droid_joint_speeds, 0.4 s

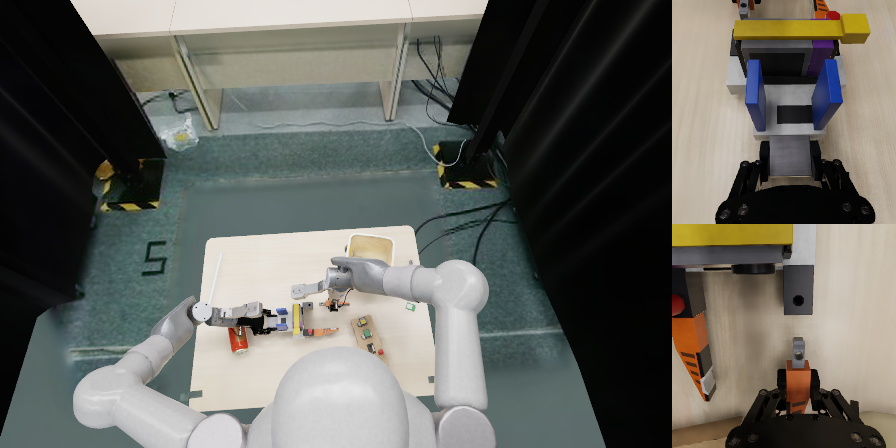R joints 92 8 -127 -79 69 40 26, 402 10 39, 0 16 -99, 100 0 0, 20. L joints -72 61 120 -78 -49 -24 -47, 351 212 27, 1 -77 -63, -100 -1 1, 36. Camera 48 -8 1299, 46 -1 -89, -6 -100 -2

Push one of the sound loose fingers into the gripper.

[-0.07, -0.05, 0.04, 0.10, -0.09, -0.01, 0.07, 1.00, 0.00, 0.00, 0.00, 0.00, 0.00, 0.00, 0.00, 1.00]
